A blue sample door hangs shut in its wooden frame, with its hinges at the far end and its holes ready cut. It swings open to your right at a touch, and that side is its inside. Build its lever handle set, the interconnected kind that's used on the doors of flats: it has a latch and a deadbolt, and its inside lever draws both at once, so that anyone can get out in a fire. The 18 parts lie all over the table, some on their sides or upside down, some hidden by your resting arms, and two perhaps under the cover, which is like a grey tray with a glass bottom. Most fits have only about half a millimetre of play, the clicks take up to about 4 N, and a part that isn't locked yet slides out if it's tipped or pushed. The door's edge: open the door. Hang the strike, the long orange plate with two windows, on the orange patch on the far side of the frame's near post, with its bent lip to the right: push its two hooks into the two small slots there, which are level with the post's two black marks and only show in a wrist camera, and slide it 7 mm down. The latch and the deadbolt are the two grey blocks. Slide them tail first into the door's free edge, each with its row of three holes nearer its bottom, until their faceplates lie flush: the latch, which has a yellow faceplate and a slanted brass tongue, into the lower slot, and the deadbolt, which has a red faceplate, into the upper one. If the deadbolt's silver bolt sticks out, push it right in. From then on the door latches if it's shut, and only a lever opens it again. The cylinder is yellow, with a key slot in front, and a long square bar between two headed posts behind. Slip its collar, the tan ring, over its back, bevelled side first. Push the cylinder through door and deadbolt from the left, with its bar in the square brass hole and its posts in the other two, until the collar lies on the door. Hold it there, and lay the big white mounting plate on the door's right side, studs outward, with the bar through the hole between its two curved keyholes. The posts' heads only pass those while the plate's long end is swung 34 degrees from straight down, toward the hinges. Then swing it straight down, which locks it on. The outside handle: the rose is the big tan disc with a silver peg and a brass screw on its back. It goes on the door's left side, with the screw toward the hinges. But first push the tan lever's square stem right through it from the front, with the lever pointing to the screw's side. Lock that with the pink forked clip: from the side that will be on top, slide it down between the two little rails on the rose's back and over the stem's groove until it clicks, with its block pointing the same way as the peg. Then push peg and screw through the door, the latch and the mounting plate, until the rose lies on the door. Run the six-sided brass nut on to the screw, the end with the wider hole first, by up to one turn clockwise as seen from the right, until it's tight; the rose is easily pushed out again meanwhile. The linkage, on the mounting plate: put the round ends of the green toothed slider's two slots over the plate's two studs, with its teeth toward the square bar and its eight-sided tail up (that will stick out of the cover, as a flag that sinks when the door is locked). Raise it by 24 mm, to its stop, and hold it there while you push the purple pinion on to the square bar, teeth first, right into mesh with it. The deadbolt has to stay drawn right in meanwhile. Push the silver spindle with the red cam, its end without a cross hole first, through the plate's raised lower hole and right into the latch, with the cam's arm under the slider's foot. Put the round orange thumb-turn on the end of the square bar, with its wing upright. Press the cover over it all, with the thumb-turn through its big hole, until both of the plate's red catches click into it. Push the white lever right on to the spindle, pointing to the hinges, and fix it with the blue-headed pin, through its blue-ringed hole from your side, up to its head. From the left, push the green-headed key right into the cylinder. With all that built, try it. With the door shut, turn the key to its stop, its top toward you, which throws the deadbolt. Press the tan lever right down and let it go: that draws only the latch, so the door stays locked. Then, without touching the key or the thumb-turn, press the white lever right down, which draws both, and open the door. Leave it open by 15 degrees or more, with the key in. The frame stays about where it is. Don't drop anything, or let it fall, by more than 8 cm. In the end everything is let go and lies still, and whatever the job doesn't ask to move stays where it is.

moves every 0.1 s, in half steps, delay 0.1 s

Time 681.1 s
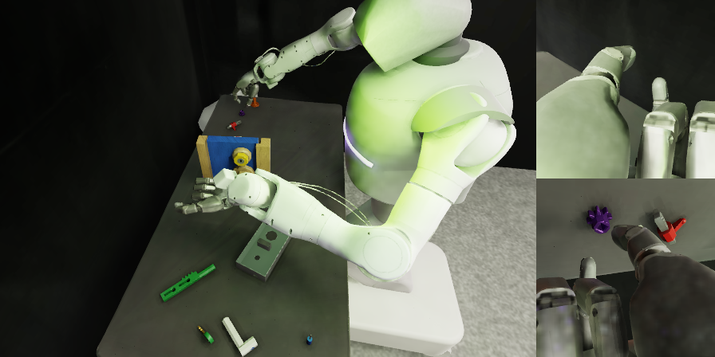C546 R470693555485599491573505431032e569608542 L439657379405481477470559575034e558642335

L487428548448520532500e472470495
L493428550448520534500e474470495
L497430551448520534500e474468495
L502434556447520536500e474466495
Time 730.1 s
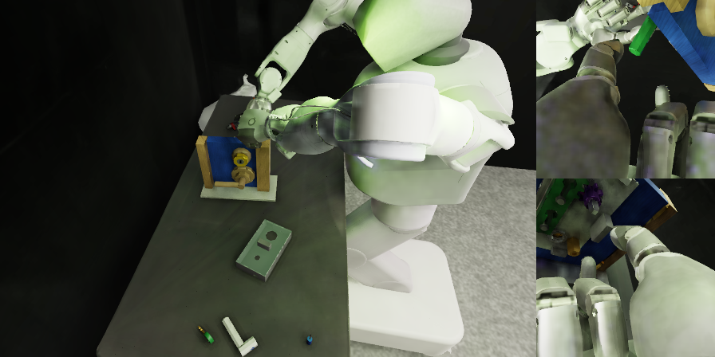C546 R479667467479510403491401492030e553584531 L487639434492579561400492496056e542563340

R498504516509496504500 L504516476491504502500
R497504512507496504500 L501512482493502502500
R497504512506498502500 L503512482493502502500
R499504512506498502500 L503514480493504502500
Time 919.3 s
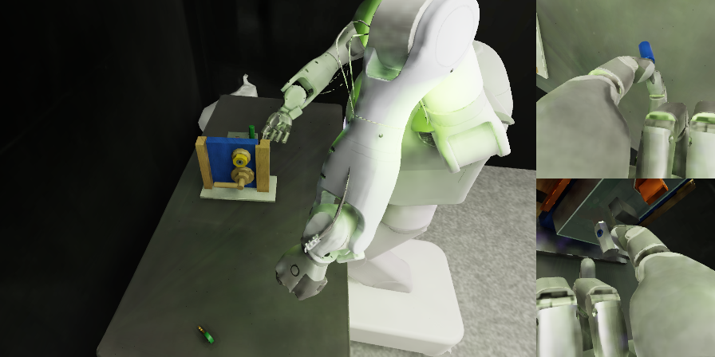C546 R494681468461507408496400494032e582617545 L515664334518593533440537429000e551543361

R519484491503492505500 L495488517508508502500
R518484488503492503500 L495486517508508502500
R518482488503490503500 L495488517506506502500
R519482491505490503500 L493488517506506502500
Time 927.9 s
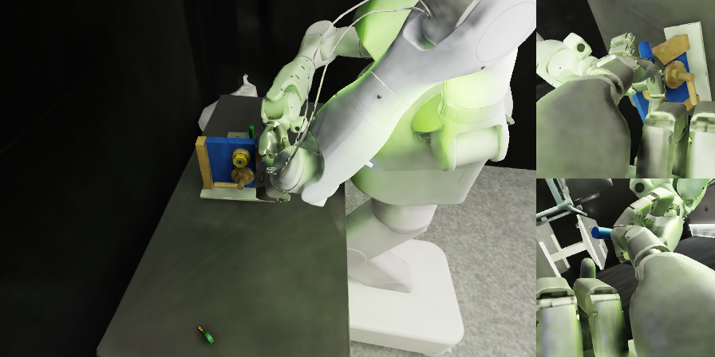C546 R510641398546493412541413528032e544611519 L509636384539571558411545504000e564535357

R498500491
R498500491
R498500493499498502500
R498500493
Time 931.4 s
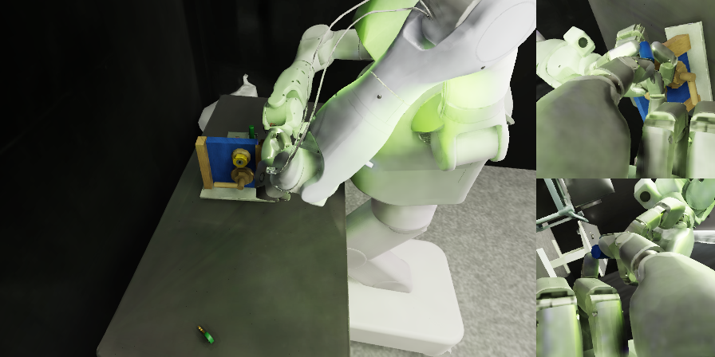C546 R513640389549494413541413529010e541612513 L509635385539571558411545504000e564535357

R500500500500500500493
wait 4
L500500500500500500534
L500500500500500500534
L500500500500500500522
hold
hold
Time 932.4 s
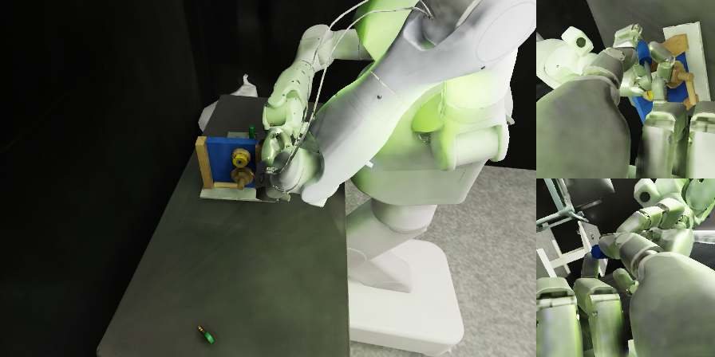C546 R513640389549494413541413529010e541612513 L509636384539572558411545503031e564535357

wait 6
R503502505
R504506507
R504508509
R506506508
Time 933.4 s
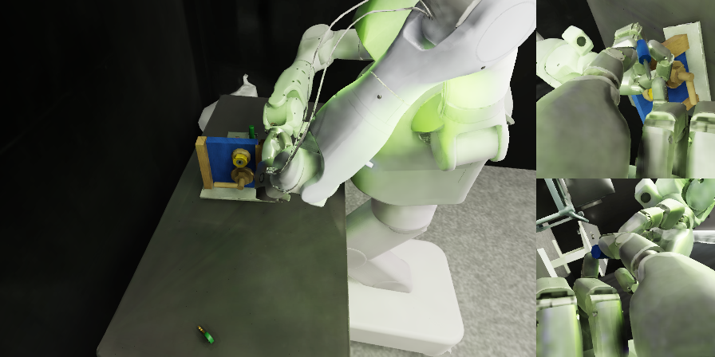C546 R514641390549494413541413529009e542612514 L509636384539572558411545504031e564535357

R504506507
R504506507
R503504505
R503504505
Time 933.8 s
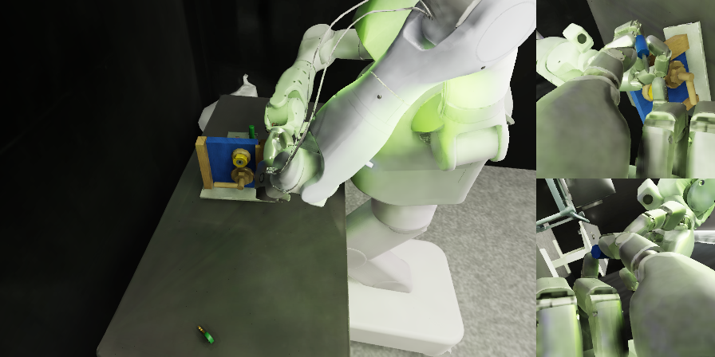C546 R515642392549494413541413529009e542612515 L509636384539572558411545504031e564535357

R503504505
R503504505
R505506505
R504506507
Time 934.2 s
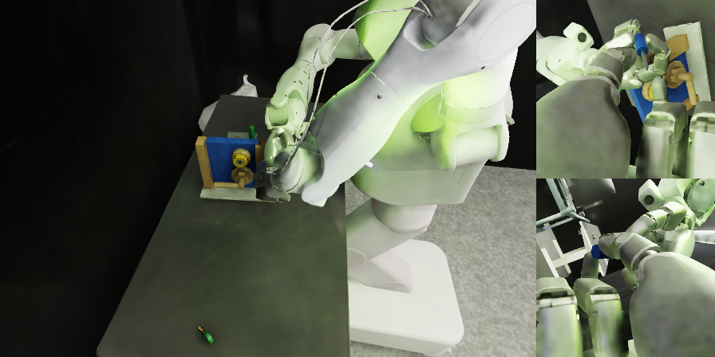C546 R515642392549494413541413529009e543612516 L509636384539572558411545504031e564535357

R502504507
R503504505
R505506505
R505506505
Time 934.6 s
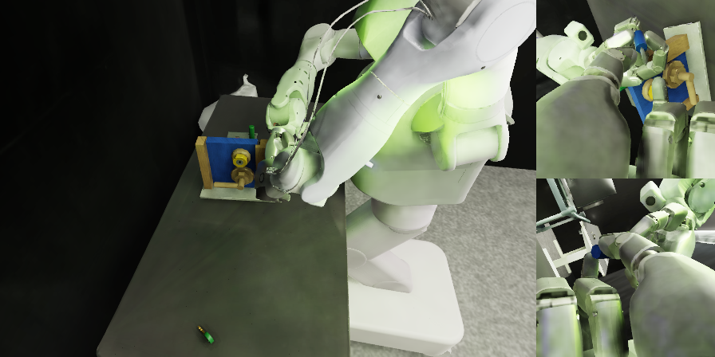C546 R516643394549494413541413529009e544613517 L509636384539572558411545504031e564535357

R501502504
R499500502
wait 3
R495502511
R490502522
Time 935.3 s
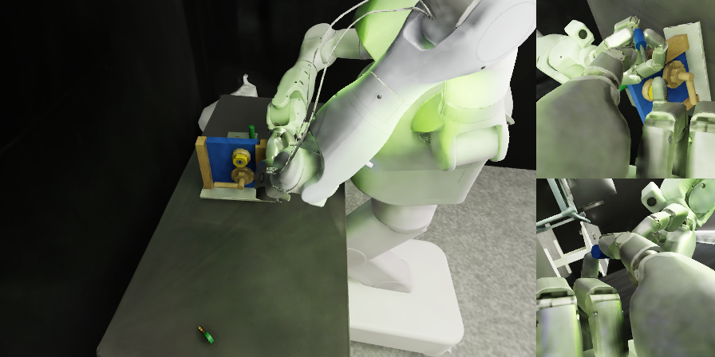C546 R516644394549494413540413529009e544613517 L509636384539572558411545504031e564535357

R487502526
R490502520
R499498520497502497493
R508496523495502497493
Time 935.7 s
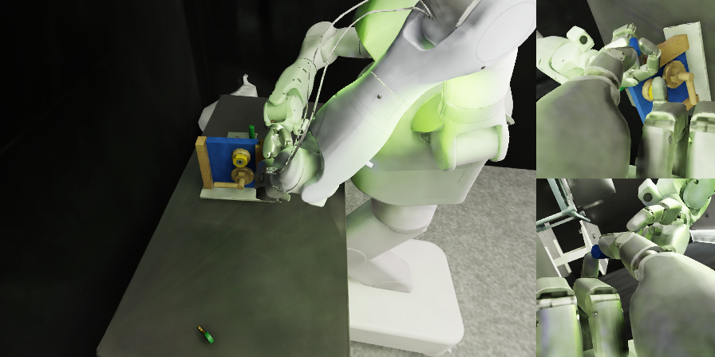C546 R514644399549493413540413530009e546612520 L509636384539572558411545504031e564535357

R510494525497504497493
R509494527497504495493
R507494527497504495493
R510494525495504497493
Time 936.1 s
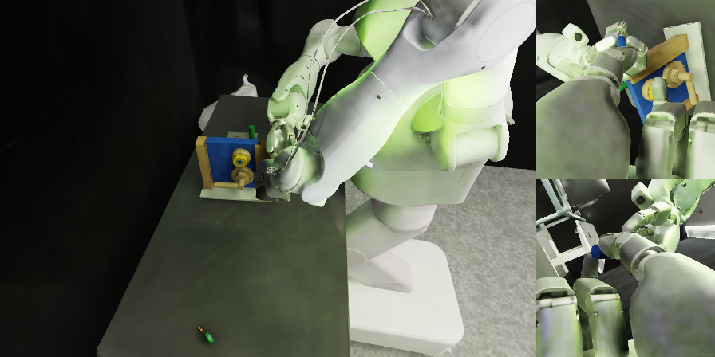C546 R516643405547490412539413531009e549612525 L509636384539572558411545504031e564535357

R506496516
R506496516499502496493
R511494521497502495493
R512494526495504495493
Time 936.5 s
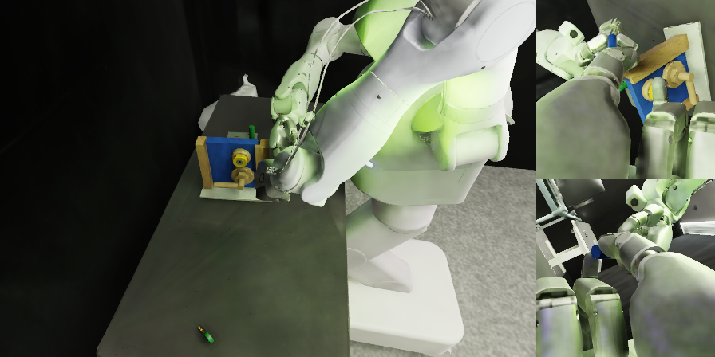C546 R518642409545486412537413532009e553612529 L509636384539572558411545504031e564535357

R512496526495504495493
R512496526497504495493
R512494524497504495493
R510494525495506495493
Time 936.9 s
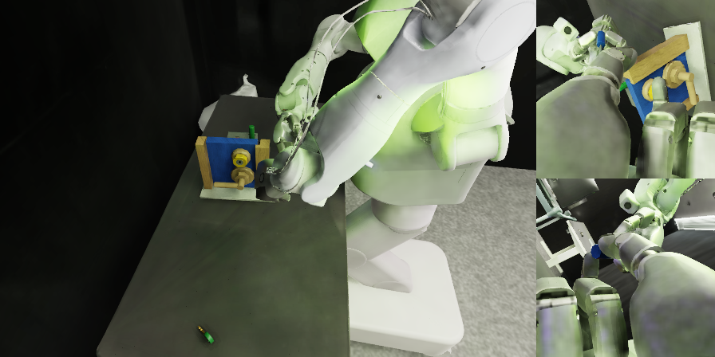C546 R521640414542482411535413534009e558611534 L509636384539572558411545504031e564535357

R509496521497504497493
R508500523497504495493
R507502527498506493493
R505502528498508493493
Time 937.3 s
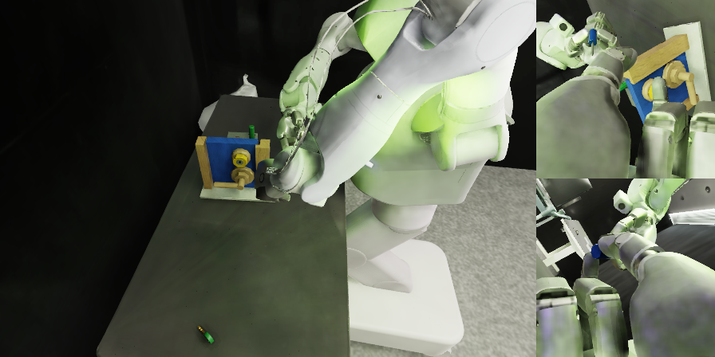C546 R522640419538479410533412535009e563610537 L509636384539572558411545504031e564535357

R505502526498508493493e532506519
R507504527498508493493e532506519
R507504529498508493493
R505502528498506493493
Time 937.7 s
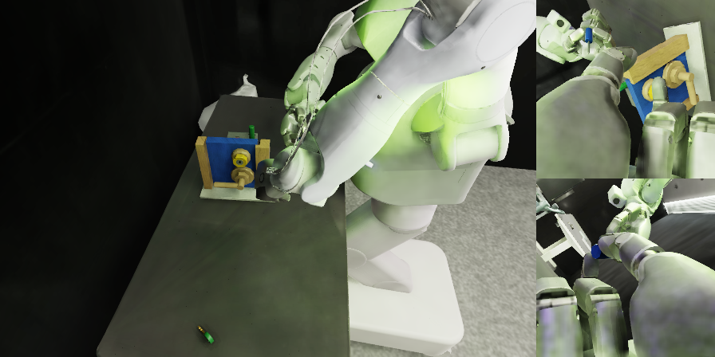C546 R524640424533476409531411534009e568611541 L509636384539572558411545504031e564535357

R504502518499504496493
R500506516500506494493
R498510522500508492493
R497512526500510492493
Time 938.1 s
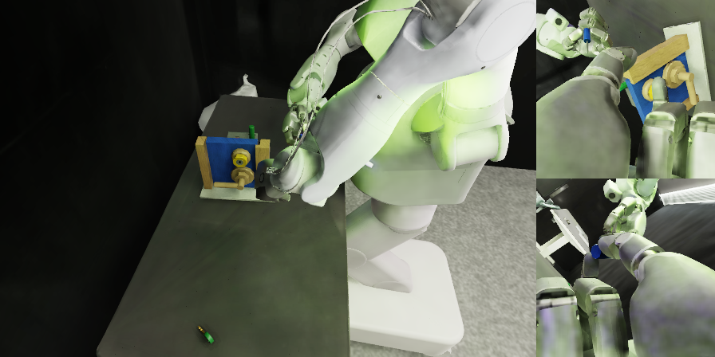C546 R524641429527474407528410534009e573609544 L509636384539572558411545504031e564535357

R499512527500510492493
R500514525500510492493
R498512522500510492493
R496512522502510492493
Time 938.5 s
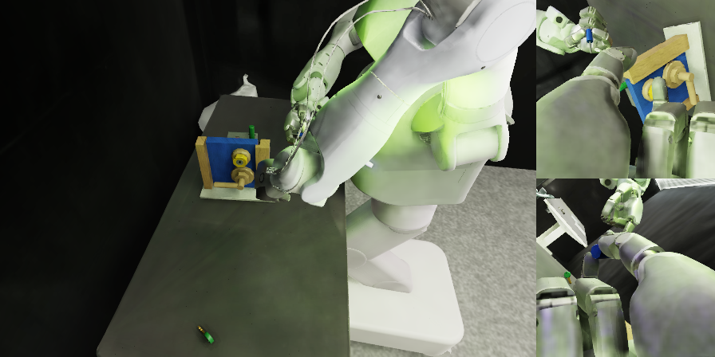C546 R524644435519472406525409532009e578608546 L509636384539572558411545504031e564535357

R494516523502510492493
R494518523501510490493
R492518521501510490493
R492518521503510490493
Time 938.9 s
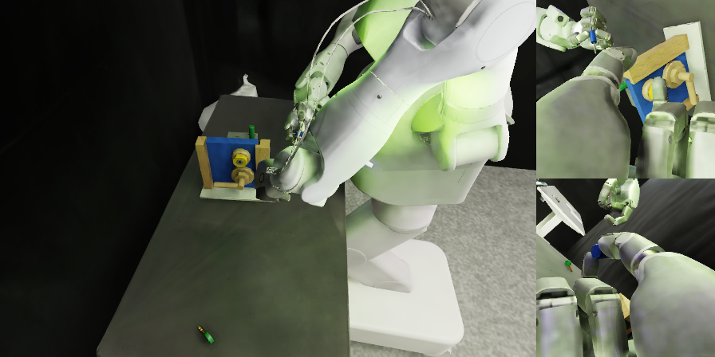C546 R523647439511472404522407529009e581608547 L509636384539572558411545504031e564535357

R495512517502508492493
R494514515502508494493
R492520516502510492493
R491520518503510490493
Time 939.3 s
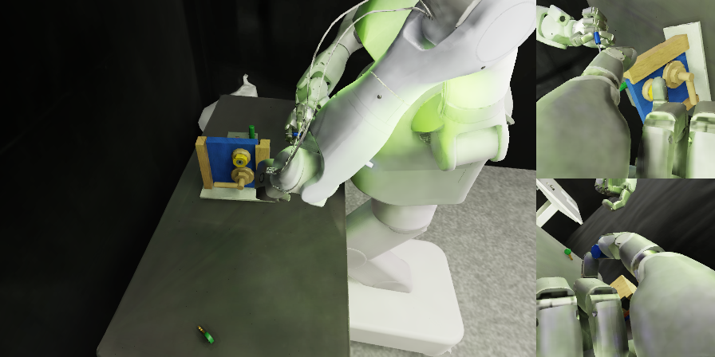C546 R521650443503473404519405527009e583607548 L509636384539572558411545504031e564535357

R491520518503510490493
R491520518504510491493
R493514513503508495493
R493516511502508494493
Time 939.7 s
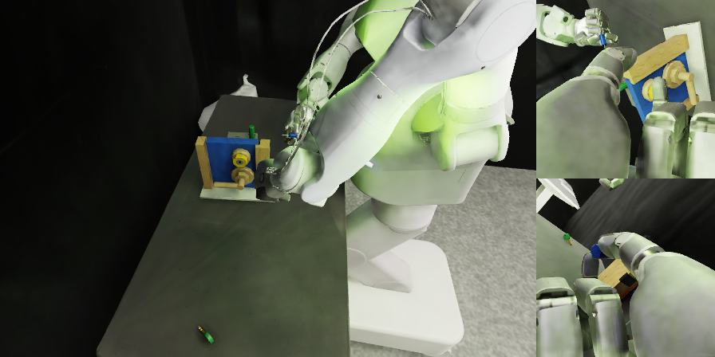C546 R519654447495476403515404523009e585607549 L509636384539572558411545504031e564535357

R489522511502510492493
R488524513504510491493
R489522511504510491493
R488522513502510492493
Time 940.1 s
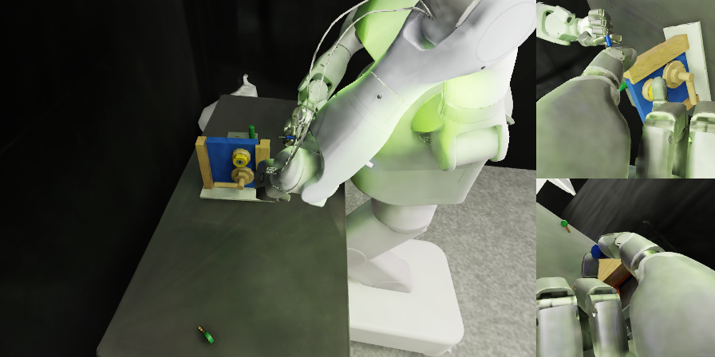C546 R517658449487479403511403520009e585607549 L509636384539572558411545504031e564535357

R491516510502508494493
R490516506503508495493
R488520505504508493493
R486524507504510493493
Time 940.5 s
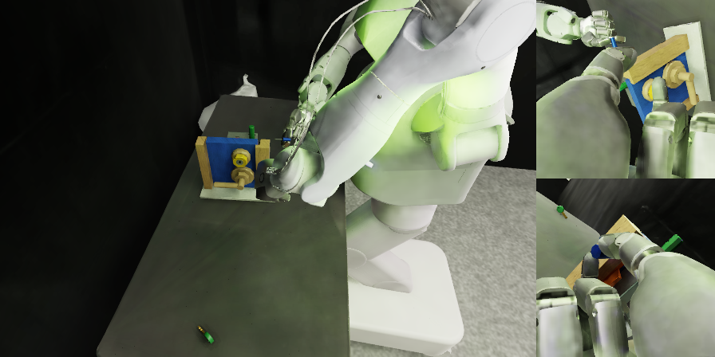C546 R515662451480481404508402517009e585608548 L509636384539572558411545504031e564535357

R486524507504510493493
R486524505504510493493
R489520503504508493493e501514498
R489520503504508493493e499516496
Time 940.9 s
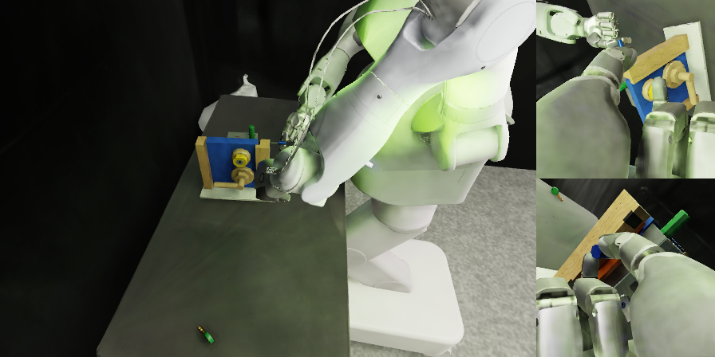C546 R512666453473485405504401514009e583609548 L509636384539572558411545504031e564535357

R487524503504508493493
R485524502503508495493
R485524500503508495493
R485524500506510493493
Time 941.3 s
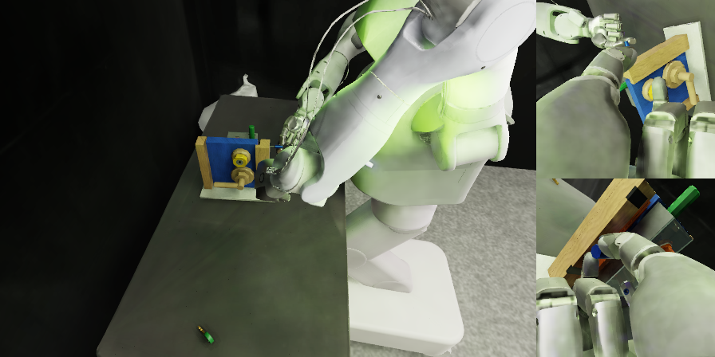C546 R509671453467489406500401511009e582611547 L509636384539572558411545504031e564535357

R484522500506510493493
R490512499503504497493
R492514500501504496493
R487520501504508493493
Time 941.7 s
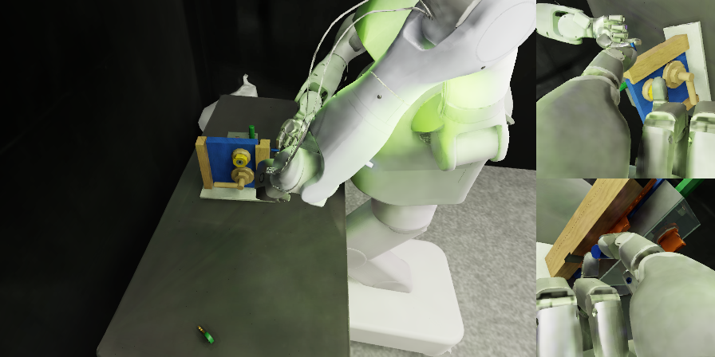C546 R506676454461494408497400508009e580613546 L509636384539572558411545504031e564535357

R485522500504510493493
R485520500503508495493
R487520501503506495493
R488518499503506495493
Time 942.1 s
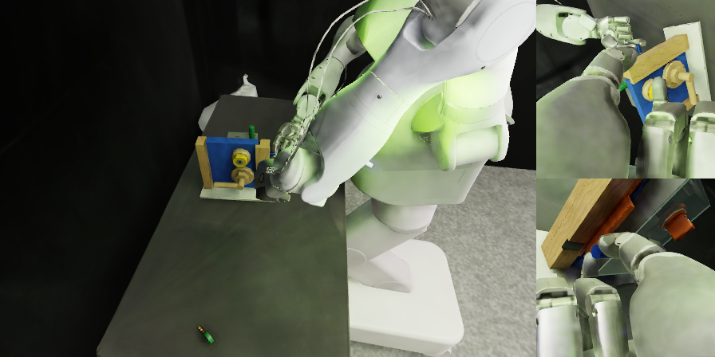C546 R503680454455499411492400505009e578615544 L509636384539572558411545504031e564535357

R492514500503506497493
R492512500503504497493
R492512500503504497493
R492510498501504496493
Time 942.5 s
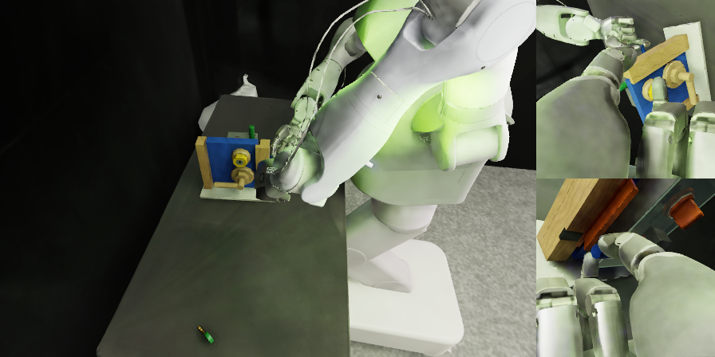C546 R501683454452502412490401503009e576617543 L509636384539572558411545504032e564535357

R492510500501504498493
R494510500502504499493
R494508500
R494506498501502498493
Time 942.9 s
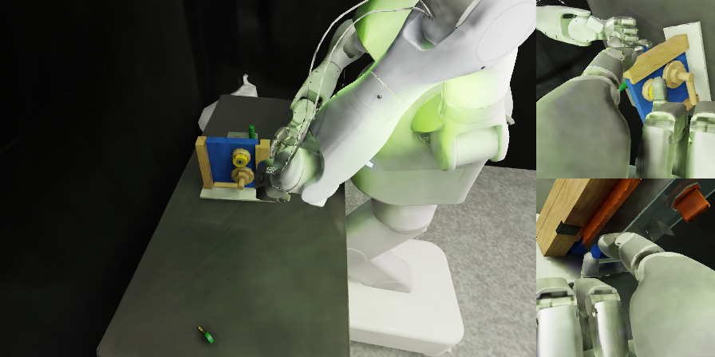C546 R500685454449504414489401502009e575618542 L509636384539572558411545504032e564535357

R496506499501502496493
R496506499
R494504500
R494502500
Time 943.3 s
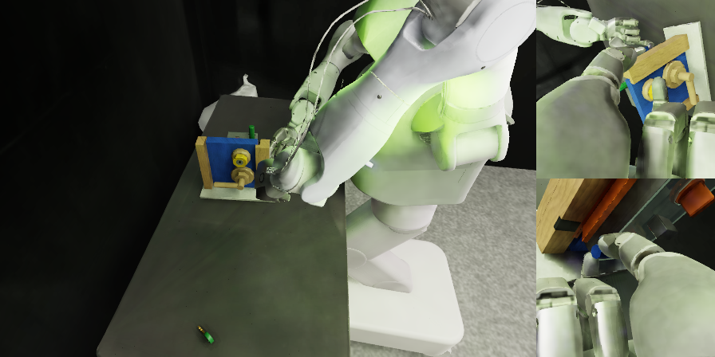C546 R498686454449505414487401501009e574618541 L509636384539572558411545504032e564535357

R492500500
R492500498
R492500498500502500493
R494500500
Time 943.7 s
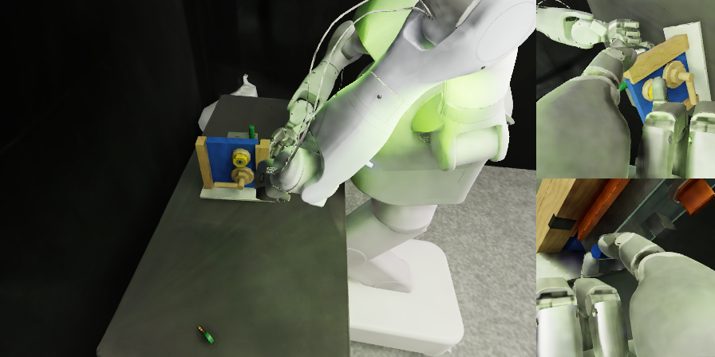C546 R497686454448506415487401501009e573619541 L509636384539572558411545504032e564535357

R494500500
R492500500
R494500498
hold
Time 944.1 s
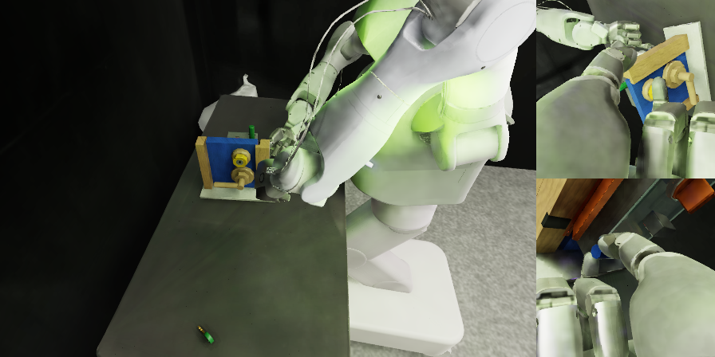C546 R495687454448506415487401501009e573619541 L509636384539572558411545504032e564535357

hold
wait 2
L500504508502494494487
L499508518501488490487
L500512523501484488495
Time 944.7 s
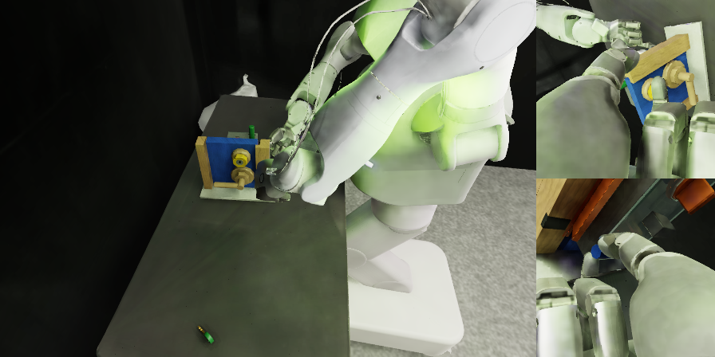C546 R495686454448506415487401501009e573619540 L509636386539570560412548501024e564535356

L502514523502482486500e504506468
L501512521502484486500e505508458
L498508522503484488500
L500512523504482486500
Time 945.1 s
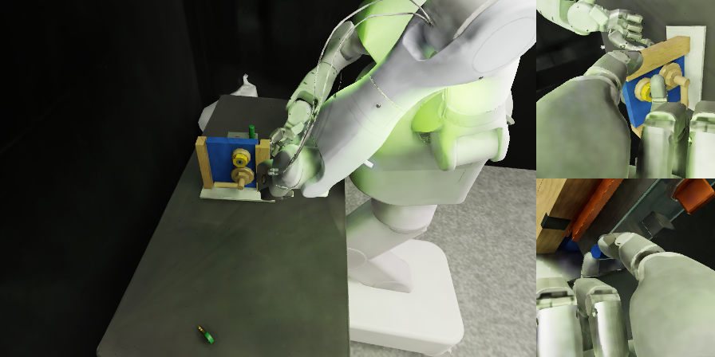C546 R495686454448506415487401501009e572619540 L509639390537566565418556491020e564536353

L502514523502482486500
L502514523502484486500
L500514525502482486500e489506501
L500512523502482486500e490504506
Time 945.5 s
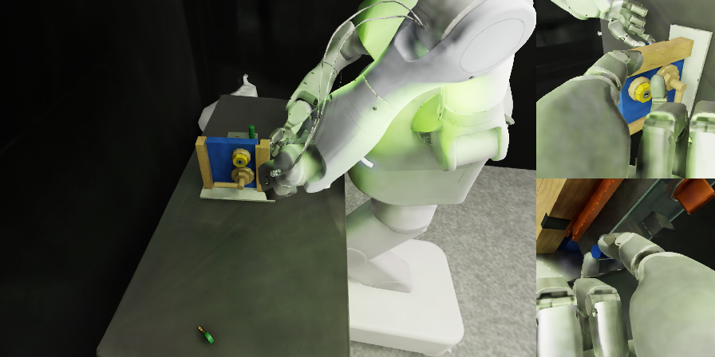C546 R495686454448506415487401501009e572619540 L509641395535561571426564482020e562537355

L500512523504484486500
L500514525502484486500
L502514523502482486500
L502514523502482486500
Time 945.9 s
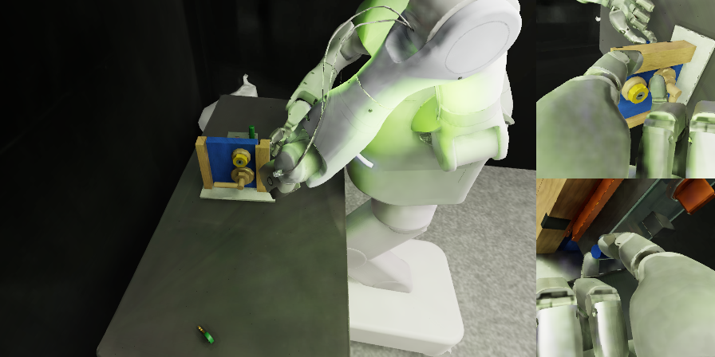C546 R495686454448506415487401501009e572619540 L509644400531556577436572474020e559538356

L502516523502484486500
L502516523502484486500
L501510513500490492500
L501510513500490492500
